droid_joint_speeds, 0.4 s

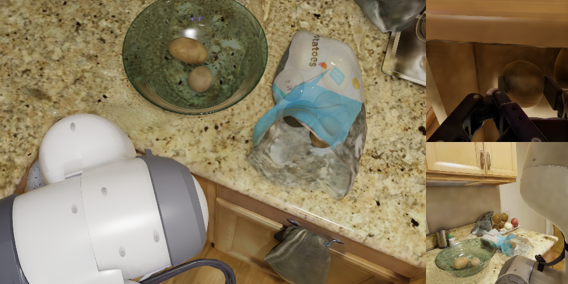R joints 20 39 4 -127 -69 159 106, 449 192 -126, 17 -23 -96, 33 93 -17, 49. Camera 144 -32 1010, 38 5 -92, 12 -99 0

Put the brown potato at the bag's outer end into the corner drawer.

[-0.01, -0.03, 0.01, -0.02, 0.01, 0.00, -0.01, 0.29]
